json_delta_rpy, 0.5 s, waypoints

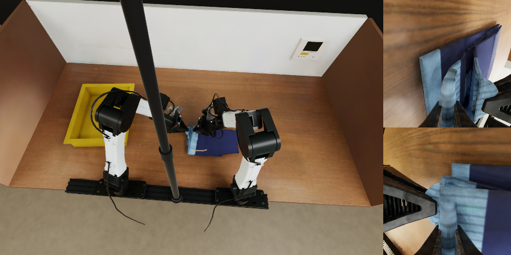R 296 -47 58, 11 68 -72, -5 -72 -69, 11. L 305 1 38, -8 -82 -56, 4 -57 82, 11. Camera -192 -47 912, 51 2 -86, 7 -100 2

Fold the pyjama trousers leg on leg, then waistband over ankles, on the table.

{"right": {"position": {"x": 0.0, "y": -5.4, "z": 5.2}, "rotation": {"roll": 0.1, "pitch": -0.2, "yaw": 0.0}, "grip": 0.22}, "left": {"position": {"x": 0.0, "y": 0.0, "z": -1.0}, "grip": 0.24}}
